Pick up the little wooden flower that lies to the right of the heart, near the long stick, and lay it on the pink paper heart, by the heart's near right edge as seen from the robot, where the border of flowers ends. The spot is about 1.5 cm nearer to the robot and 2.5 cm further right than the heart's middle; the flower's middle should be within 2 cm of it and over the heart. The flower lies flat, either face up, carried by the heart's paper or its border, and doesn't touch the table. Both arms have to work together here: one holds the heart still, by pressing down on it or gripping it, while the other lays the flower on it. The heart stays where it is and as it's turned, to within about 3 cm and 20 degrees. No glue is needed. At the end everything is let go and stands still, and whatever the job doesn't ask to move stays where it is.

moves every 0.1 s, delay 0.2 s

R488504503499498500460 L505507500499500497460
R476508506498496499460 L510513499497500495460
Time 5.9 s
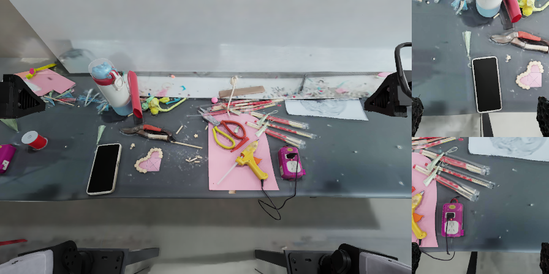C560 R586567308499589546600501500094 L410566308500588547600500500094

R465513510497495499460 L515519499496500492460
R461515512497496499471 L519518501498500490460
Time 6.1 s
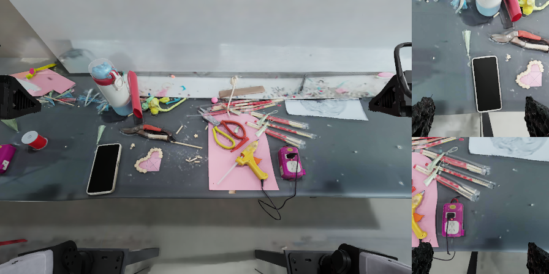C560 R584568308498589545600502501065 L410567307500589545600500500065

R465515514497498498482 L521517502499500489460
R466516515497499498500 L522515502500500489475
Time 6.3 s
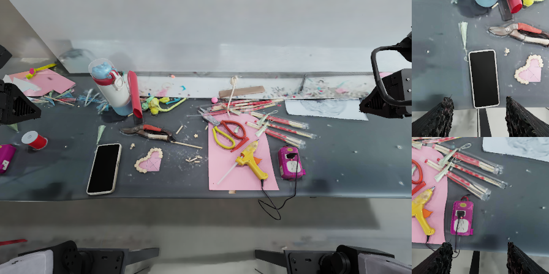C560 R575570309494590543600502508031 L412573306503591540600496501026

R466516516497499498500 L523513501501500488493
R466517515497499498500 L523512501501500488500
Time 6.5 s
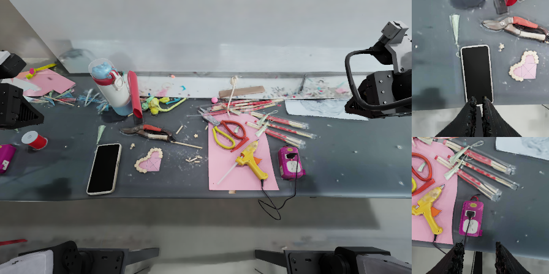C560 R570572311494591541599502511027 L413576306506592538600493501004

R466517515497499498500 L522513501500500488500
R465518515498499498500 L523514502500500488500
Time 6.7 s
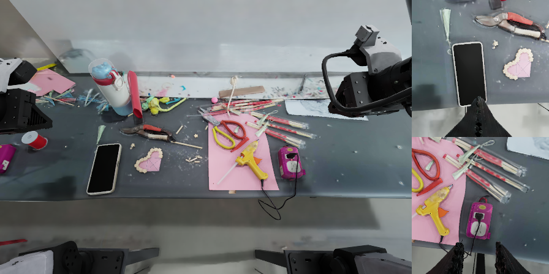C560 R564575313493592538599502514027 L416580306510593536599488501000

R465517515498499498500 L523515501500500488500
R464518515498498498500 L523515501500500488500
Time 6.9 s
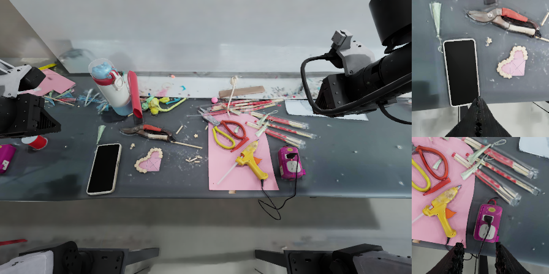C560 R556578315492593535598501518027 L419584306516593534598483502000

R464518515498498498500 L522514501500499487500
R464516516499498498500 L522513502500499487500
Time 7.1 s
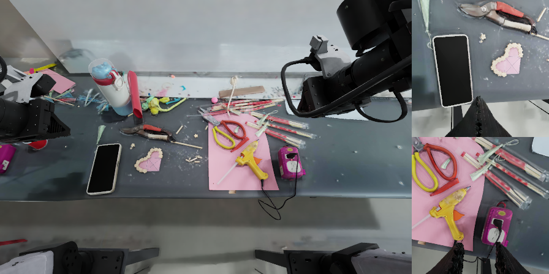C560 R550582316492594532598501521027 L421588306520593531598478503000

R464514517500497498500 L522513502500500487500
R463512518501497499500 L522514502500500487500
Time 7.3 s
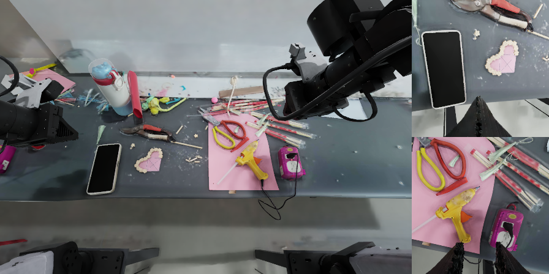C560 R545585317492595529597501523027 L423591305523593530597475504000

R463512517501497499500 L522515502499500487500
R462514517500497499500 L521516502499500487500
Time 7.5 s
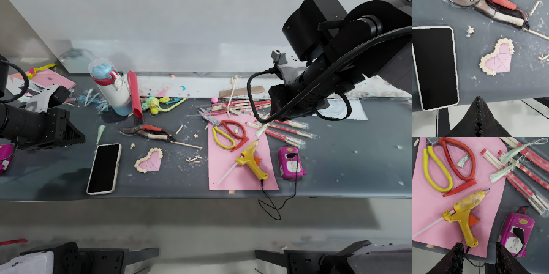C560 R539589319492596527597501526027 L425595305527592528595470505000

R462515517500496499500 L521517502498500487500
R462516516500496499500 L521518502498500487500
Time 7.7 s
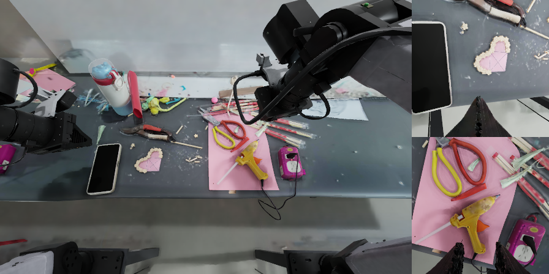C560 R533592320492596525596501529027 L427598305532591527594466506000

R463518515499496499500 L521519502497501487500
R463519514499496499500 L521521503497501486500
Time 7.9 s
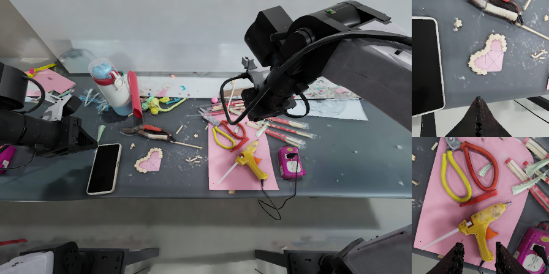C560 R527595322491597524595501532027 L429601305536590526592461507000

R463521514499496499500 L521521503497501486500
R463523513499495499500 L520521502497501486500
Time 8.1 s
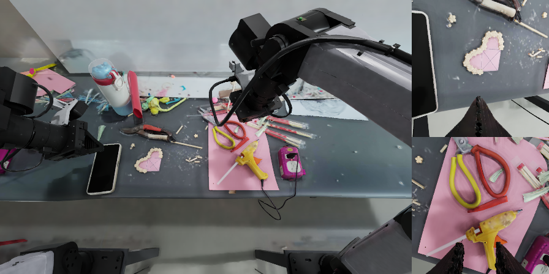C560 R522599324491597522594500535027 L431605305540589524590457508000

R463524512498495500500 L520520502497500486500
R463524512498495500500 L520519502497500486500
